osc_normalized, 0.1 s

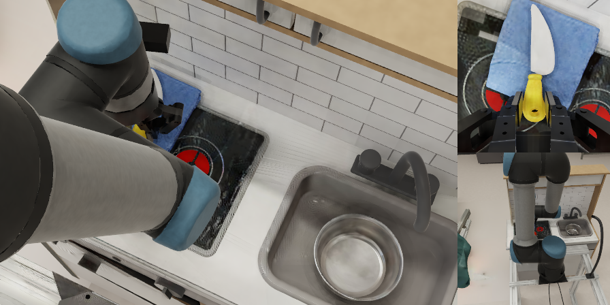R 378 95 88, 7 2 -100, 32 -95 0, 24. Camera 82 -179 945, 34 16 -93, 43 -90 0

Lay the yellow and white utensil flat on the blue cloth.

[0.004, 0.000, 0.003, 0.000, 0.000, 0.000, 0.10]
